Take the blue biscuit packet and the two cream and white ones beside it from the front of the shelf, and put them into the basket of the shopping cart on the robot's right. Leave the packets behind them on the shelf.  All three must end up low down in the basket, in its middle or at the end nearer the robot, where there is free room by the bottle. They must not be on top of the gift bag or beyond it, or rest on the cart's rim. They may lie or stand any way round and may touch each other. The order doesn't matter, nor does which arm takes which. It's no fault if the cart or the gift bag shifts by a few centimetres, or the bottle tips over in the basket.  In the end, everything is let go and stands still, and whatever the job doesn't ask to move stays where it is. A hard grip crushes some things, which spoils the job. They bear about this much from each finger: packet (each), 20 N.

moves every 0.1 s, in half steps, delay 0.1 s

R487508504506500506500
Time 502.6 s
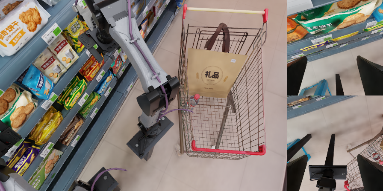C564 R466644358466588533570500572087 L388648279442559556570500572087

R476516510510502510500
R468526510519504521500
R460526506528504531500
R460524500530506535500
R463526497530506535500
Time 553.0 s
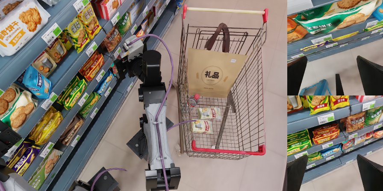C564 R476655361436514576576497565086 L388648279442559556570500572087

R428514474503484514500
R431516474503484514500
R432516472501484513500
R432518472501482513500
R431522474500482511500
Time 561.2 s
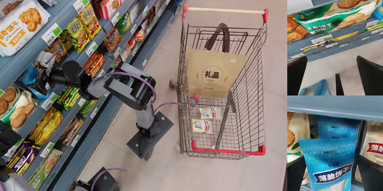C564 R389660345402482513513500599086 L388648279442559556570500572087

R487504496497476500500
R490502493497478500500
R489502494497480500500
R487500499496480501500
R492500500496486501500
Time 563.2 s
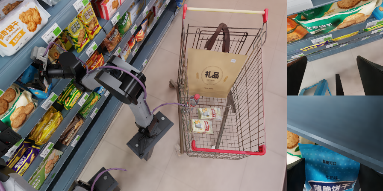C564 R385659343402481492492499600077 L388648279442559556570500572087

R499506504
R499508504
R499508504
R499506504
R499508504
R499506504
R499506504
R511490503
R525474503
R554468500
R581462498
R598462492
R600462484506502503500
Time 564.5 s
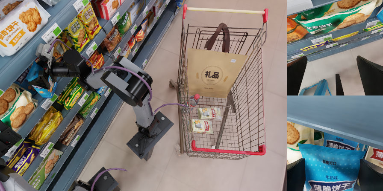C564 R393659346401485496495506600077 L388648279442559556570500572087

R600464475509502503500
R600462472513504504500
R600466478514512503500
R599470482516518498500
R598472489517524497500
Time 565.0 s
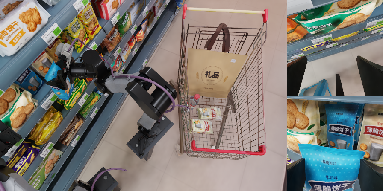C564 R412658343400492503502511599077 L388648279442559556570500572087

R598472501520528497500
R596476511520532497500
R595482515520532494500
R593486519518532493500
R592490521518532493500
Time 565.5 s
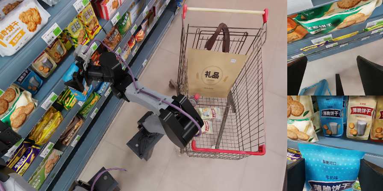C564 R431657344402501521522510597077 L388648279442559556570500572087

R592492521518532493500
R591496522517530491500
R589500523517530489500
R586502523515528487500
R585502522517526489500
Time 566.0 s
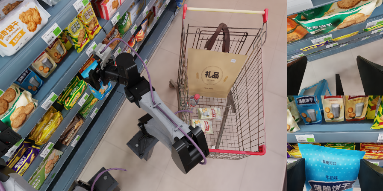C564 R450660350411512543544510589077 L388648279442559556570500572087

R584496523517524489500
R581496521517522489500
R576494516514518489500
R574490514515516487500
R572486512515514487500
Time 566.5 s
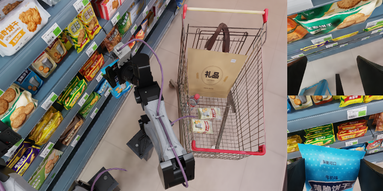C564 R469666357426523563566511574077 L388648279442559556570500572087

R569482512518514487500
R569484512518512487500
R568488511517512486500
R568490511514510483500
R567492509513510482500
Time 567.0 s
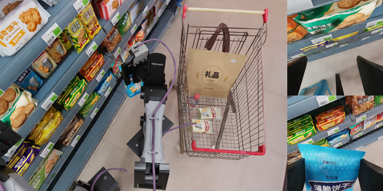C564 R487670361442531575581510558077 L388648279442559556570500572087

R568496511513510482500
R569498509511510480500
R571498508510512482500
R571498508510512479500
R572498504508512480500
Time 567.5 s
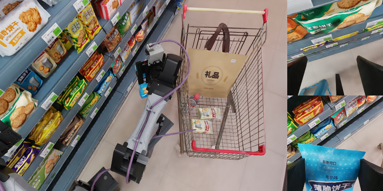C564 R504675363460540582591510540077 L388648279442559556570500572087

R572498501507512479500
R575500501506512480500
R575500498504510479500
R575500495503512480500
R575500492504512479500
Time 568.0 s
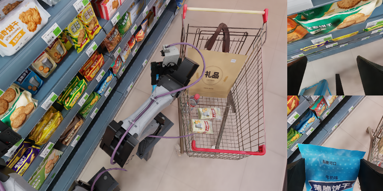C564 R522680362477549584597509521077 L388648279442559556570500572087

R576500491501514479500
R578504487500514480500
R579506485497516480500
R580508481496516479500
R582508480494516480500
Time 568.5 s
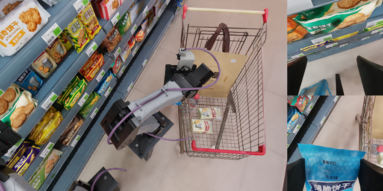C564 R538686358493557582600510502077 L388648279442559556570500572087

R583506481494518480500
R585508480493518482500
R585508477493518482500
R586510475490518482500
R585510474490518482500
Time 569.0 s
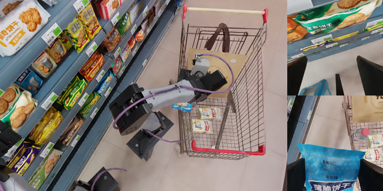C564 R554692352508565576598509482077 L388648279442559556570500572087

R585512474490520485500
R585512471489520486500
R583514470489522489500
R582516468489522489500
R582516468487524490500
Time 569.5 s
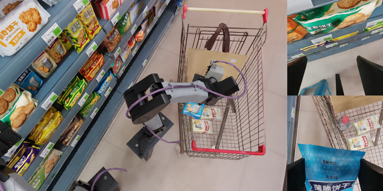C564 R570699346521572566593506464077 L388648279442559556570500572087

R579518468487524493500
R580520467487524493500
R579522466487526493500
R578526464486526494500
R576528463484526496500
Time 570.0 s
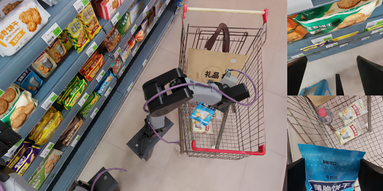C564 R585708339531579553584504446077 L388648279442559556570500572087

R576528463484526496500
R573532463484526496500
R570536463484526496500
R566538461484526499500
R562542463483526500500
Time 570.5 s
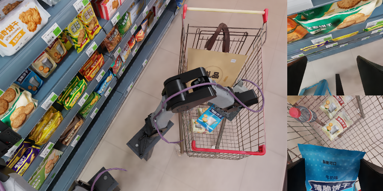C564 R597720332535586538571502430077 L388648279442559556570500572087

R562544463484528499500
R559546463484528499500
R553550463484528499500
R549554464483528500500
R545556466484528502500
